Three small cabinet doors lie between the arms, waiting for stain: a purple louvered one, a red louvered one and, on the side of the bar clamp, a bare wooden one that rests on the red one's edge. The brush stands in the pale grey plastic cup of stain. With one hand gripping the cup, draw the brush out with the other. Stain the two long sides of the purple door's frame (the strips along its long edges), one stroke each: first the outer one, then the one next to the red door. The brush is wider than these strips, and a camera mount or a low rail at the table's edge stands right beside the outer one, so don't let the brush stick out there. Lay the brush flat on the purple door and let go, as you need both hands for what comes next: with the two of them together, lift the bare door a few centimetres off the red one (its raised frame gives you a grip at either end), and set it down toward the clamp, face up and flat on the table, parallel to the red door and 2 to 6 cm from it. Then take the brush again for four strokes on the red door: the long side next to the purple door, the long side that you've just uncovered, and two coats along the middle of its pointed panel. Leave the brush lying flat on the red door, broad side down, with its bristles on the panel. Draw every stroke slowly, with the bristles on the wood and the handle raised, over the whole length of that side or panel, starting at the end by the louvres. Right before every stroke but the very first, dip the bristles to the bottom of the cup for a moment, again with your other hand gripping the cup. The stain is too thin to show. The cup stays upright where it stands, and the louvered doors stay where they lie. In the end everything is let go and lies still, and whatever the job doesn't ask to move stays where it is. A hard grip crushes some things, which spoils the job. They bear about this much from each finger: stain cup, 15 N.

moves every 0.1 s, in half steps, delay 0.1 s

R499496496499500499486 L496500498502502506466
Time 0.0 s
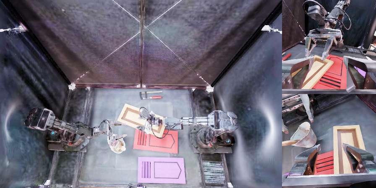C565 R495772322421560514530519593064 L480759308599505514486513598063

R498492491499500499486 L493502498506502510466
R494484487499500496492 L489498497512504519480
R490472480 L485498495514508525500
R483460469499500496500 L483494493515512529500
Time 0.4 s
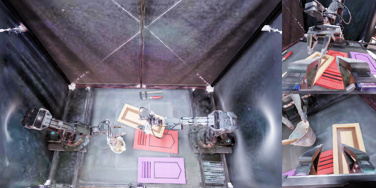C565 R495773322423563514532518593051 L478761307598514512487506599031

R484452466499502496500 L485492498518512529500
R482444462499504496500 L485490498518514529500
R481440461499504496500 L485490498518514529500
R481438461499504496500 L483490499520516528500
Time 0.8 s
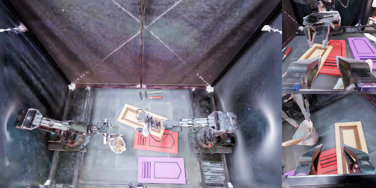C565 R494769317428568515535516592051 L474762305594533505498492600031

R481438461497504497500 L483488496518520527500
R483440459497506497500 L485490498517520525500
R481444458499508496500 L483492499517522525500
R483452457500508494500 L483492499518524524500
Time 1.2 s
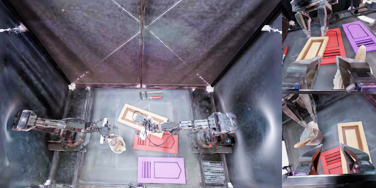C565 R491761310433572518539515591051 L469763303586551496517479596031

R483458457500508494500 L482492498516524524500
R483462457499510496500 L483494496514526522500
R481464458500510497500 L483496496516528521500
R481466455502510496500 L485496498513530521500
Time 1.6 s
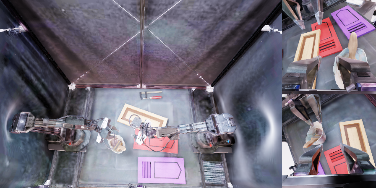C565 R489756303438575521545512588051 L464764302575565487538472588031

R482468452502510496500 L483498496512530519500
R482474452502512496500 L483502496509530519500
R481478455500514497500 L482504495507532517500
R480484451501514499500 L482506495506534516500
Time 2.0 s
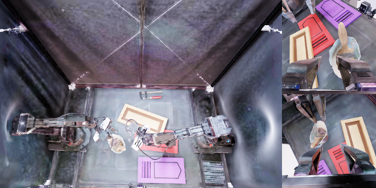C565 R487754297443578526551510585051 L460765300564574479558471576031

R480490448501514499500 L482508495505534514500
R482500444503514497500 L481512493502536514500
R482504444503514497500 L481512493499536514500
R482510447504514499500 L481516493497536511500
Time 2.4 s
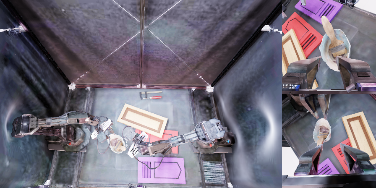C565 R484757288449580532559506580051 L455768299550581468578475558031

R480514448504514502500 L479518492495536510500
R482514449505514503500 L479522492493536507500
R484508455504512504500 L482520492490532506500
R488498465503508503500 L488514495491522505500
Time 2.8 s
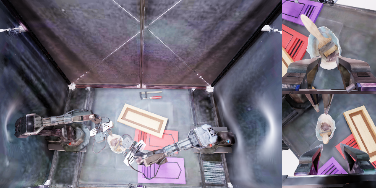C565 R482763280453580539566502575051 L451773297535583456591480537031

R490494477501506504500 L488512495490518504500
R491488481501506507500 L489510494490516501500
R491486484501506507500 L489510497490514501500
R493484483501504507500 L490510495490510501500
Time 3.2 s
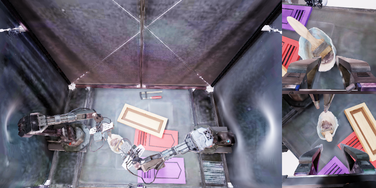C565 R481766276455579542569501572051 L448777296527581448596483523031

R495484486500504506500 L493508495491508502500
R494484487500504506500 L492508494490506501500
R494482487500504506500 L490508495490508501500
R495484486500504506500 L490508495490508501500
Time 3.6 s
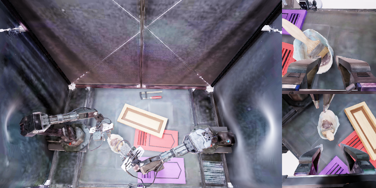C565 R480767275456579543570500571051 L446779296523579444597484517031

R495482488500504506500 L495504497493504501500
R496480490500502506500
R496476493500500506500
R498476494498500507500
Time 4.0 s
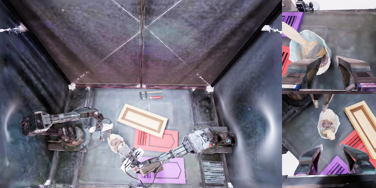C565 R480767274457579544571499570051 L445779295521578442598484514031

R498476494498500507500 L500496500
R498478494500500506500
R498478494500500506500
R499482496
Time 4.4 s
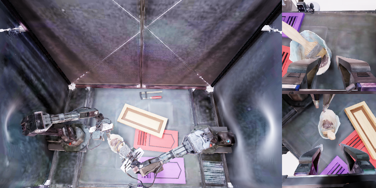C565 R480766274456578544571500571051 L445779295522578441598484515031

R499486499
R500486500
R500488500
R500492500
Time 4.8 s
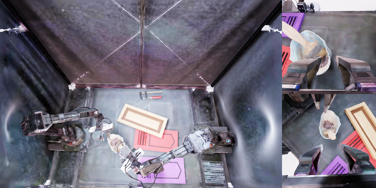C565 R479765273455578544571501570051 L445779295522578441598484515031

hold
hold
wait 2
R503500503499494499500 L501506499
R504496504497488497500 L502510496
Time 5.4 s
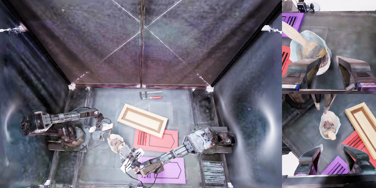C565 R479764273454578543571502571051 L445779295522577441598485515031

R509500513498478494500 L504516496
R510504520498470491500 L505518493
R504516531498474491500 L503518492
R498528534498478491500 L503518489499500499500
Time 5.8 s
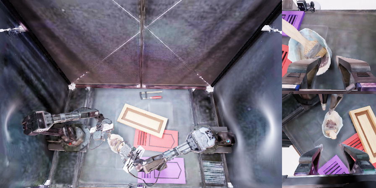C565 R480762273450579535559502580051 L446782295522577441597485516031

R490544531499488493500 L502520490
R481552527499496496500 L502520490
R488544519 L500514492
R488554519500502492500 L500512492
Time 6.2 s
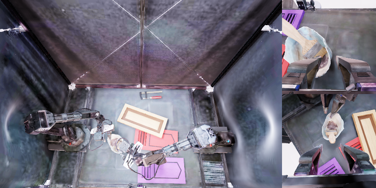C565 R478765277448580530553503585051 L447785294523577440597484517031

R488558519502502490500 L500512492
R486558520500502492500 L500512492
R488544516 L500508492
R489540515 L502506493
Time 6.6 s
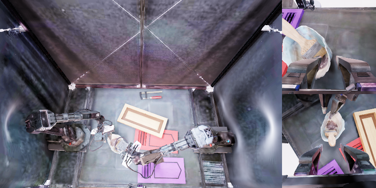C565 R476770278449581530554502584051 L447787294523577440597484518031

R491540514502500493500 L500506492
R491542514502502493500 L502506493
R489540515 L499508493
R488540516 L499508493
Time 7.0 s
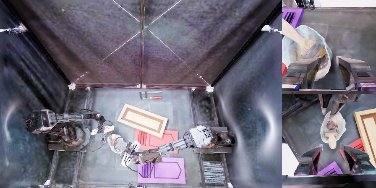C565 R475772279450581530554502584051 L447788293523577440597484518031

R491534516 L499506493
R495528515 L499504493
R497526511 L498502494
R497526511 L499502496
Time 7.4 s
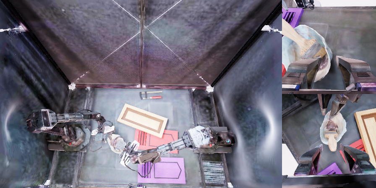C565 R474774280450581530554501584051 L447788293523577440597484518031

R497524511 L499500496
R498524510 L499502496
R498518510 L499500496
R500512506
R500506500
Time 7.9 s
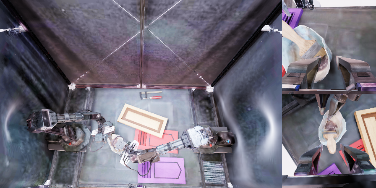C565 R474776281452582531555500584051 L447788293523577440597484517031

hold
hold
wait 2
R500500500500500500494 L499500499501502501494
R500498500500500500494 L499500499501502501494
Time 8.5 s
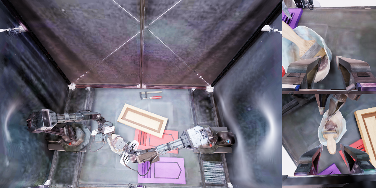C565 R474777281452582531555500584048 L447788292522577440597484516028

R500500500500500500488 L500500500500500500488
R500500500500500500488 L501498501500500500488
R501500501500500500488 L503498503500498500488
R500500500500500500488 L501498501500500500491
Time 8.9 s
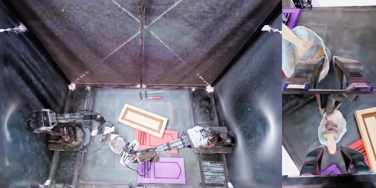C565 R474777281452582531554500584034 L447789292522577440598485515014

R500500500500500500488 L501500501500500500494
R500502500500500500488
R500500500500500500488
R501500501500500500494
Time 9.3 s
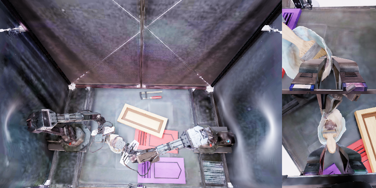C565 R474777281452582531554500584027 L447789292522577440598485515007

R500500500500500500494
R500500500500500500494
R500500500500500500504
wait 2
R497486503499500499490
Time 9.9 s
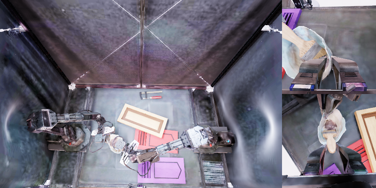C565 R474777281452582531554500584027 L447788292522577440598485515007

R494472505499500496490
R487452509498500494490
R484438512496498493490 L500500500500500500507
R490422509
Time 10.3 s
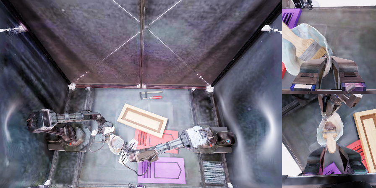C565 R472772282454584530553499585027 L447789292522577440598485515005

R497414505
R518400490502500506490
R534390478506498510490
R551378458507496517490
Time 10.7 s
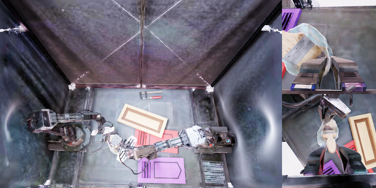C565 R474758283456584531554497584027 L447788292522577440598485515005

R560372444509494522490
R566412436507492517490
R566454436506490513490
R560478441505490512490
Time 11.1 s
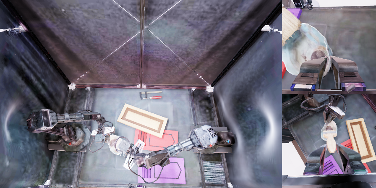C565 R483743273447578533551497586027 L447788292522577440598485515005

R559488442505488512490
R560492444505486512490
R559496442504486510490
R562502440504484510490
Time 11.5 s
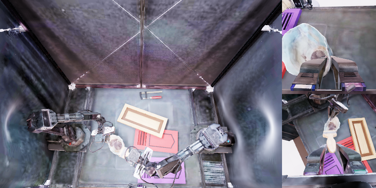C565 R492743265442575532545497589027 L447788292522577440598485515005

R563508441505482512490
R560510447505482512490
R558522451505482509490
R558532454505480509490
